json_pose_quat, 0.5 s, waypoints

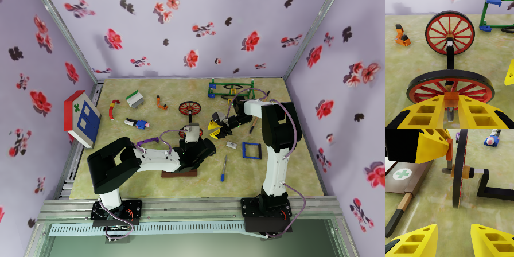R 337 -99 60, -18 88 -43, 98 20 0, 33. L 302 -2 100, 91 2 -41, 1 -100 -3, 13. Camera -106 -5 847, 50 -1 -86, -1 -100 0
{"right": {"position": [0.337, -0.099, 0.060], "rotation": [0.414, -0.534, -0.656, -0.338], "gripper": 0.033}, "left": {"position": [0.302, -0.002, 0.100], "rotation": [0.014, -0.841, 0.002, -0.541], "gripper": 0.013}}

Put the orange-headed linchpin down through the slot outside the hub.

{"right": {"rotation": [0.415, -0.534, -0.655, -0.338], "gripper": 0.034}, "left": {"position": [0.300, 0.001, 0.088], "rotation": [0.009, -0.840, -0.001, -0.543], "gripper": 0.000}}
